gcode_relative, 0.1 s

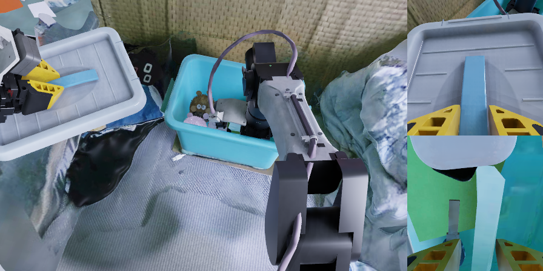R 481 -60 38, 15 0 -99, 99 0 15, 28. L 379 291 262, 54 -64 -54, -80 -58 -12, 22. Camera 110 -15 704, 45 9 -89, 20 -98 0

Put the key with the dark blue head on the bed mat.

T1 G91 G1 X-3.1 Y-1.5 Z-0.6 A-0.1 B1.0 C-1.1 S27.0
T2 G91 G1 X0.0 Y0.0 Z0.0 A0.0 B0.0 C0.0 S11.4
